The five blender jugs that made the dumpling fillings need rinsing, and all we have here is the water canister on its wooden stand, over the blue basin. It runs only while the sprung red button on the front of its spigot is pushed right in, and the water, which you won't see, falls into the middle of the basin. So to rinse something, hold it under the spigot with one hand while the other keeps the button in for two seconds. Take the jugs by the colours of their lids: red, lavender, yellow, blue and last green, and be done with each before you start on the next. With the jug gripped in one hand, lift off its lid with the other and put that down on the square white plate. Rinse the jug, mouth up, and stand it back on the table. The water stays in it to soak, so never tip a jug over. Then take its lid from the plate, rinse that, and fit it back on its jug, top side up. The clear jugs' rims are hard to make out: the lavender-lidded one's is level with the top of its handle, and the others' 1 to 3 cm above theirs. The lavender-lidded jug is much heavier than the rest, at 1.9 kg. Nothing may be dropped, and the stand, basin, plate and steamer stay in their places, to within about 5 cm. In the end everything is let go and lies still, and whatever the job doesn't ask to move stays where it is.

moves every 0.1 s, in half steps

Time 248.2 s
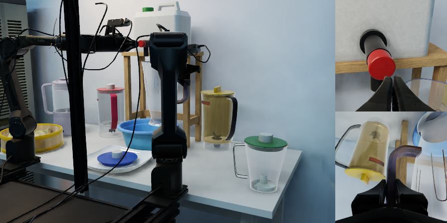C510 R517533575537563568408516535016 L469494591566503575575505434000

R541502456504512501490 L494496499
R539500456504514503490
R545498448502518502490
R559498434502524502490
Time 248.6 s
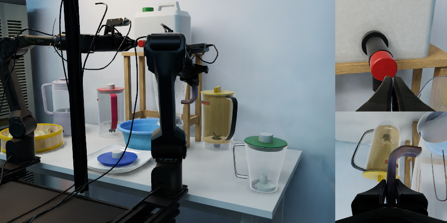C510 R524532568543561566411515543016 L468494591566503575575504434000

R545500448500518502490
R540492450500518502490
R541482446498518502490
R548472437498520502490
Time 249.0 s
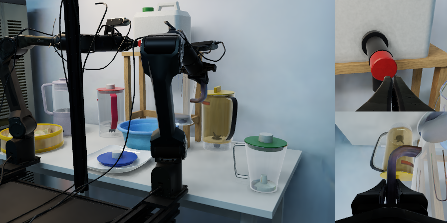C510 R532530560550561561416515553016 L468494591566503575575504434000

R538478453498514502490
R537466459498512502490
R538456463500514502490
R545446458500518502490
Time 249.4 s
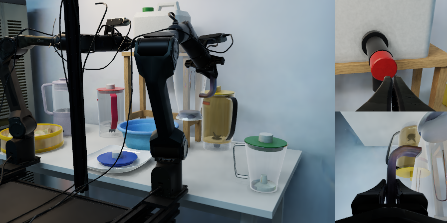C510 R540523553555562556422515560016 L468494591566503575575504434000

R533460469500514502490
R537462471500514502490
R541462472498514502490
R552454468497518504490
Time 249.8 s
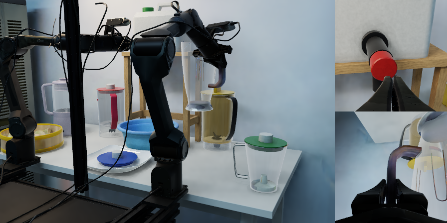C510 R546515548560561552427515566016 L468494591566503575575504434000

R538470480497514504490
R542474480498516502490
R550474479497520504490
R563468473498526502490
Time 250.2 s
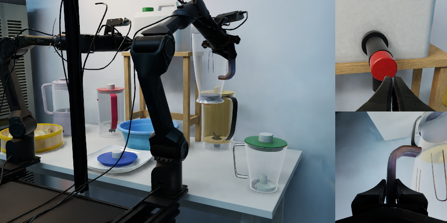C510 R555507543566560545436515575016 L468494591566503575575504434000

R569466470502532500490
R573470471506536499490
R560482477506530501490
R565494474504532501490
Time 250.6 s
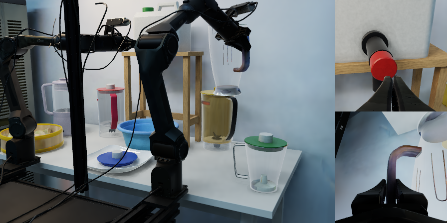C510 R566501539574558534450513586016 L468494591566503575575504434000

R572502469502536500490
R561506473500530500490
R562526479497528504490
R565544484493526505490
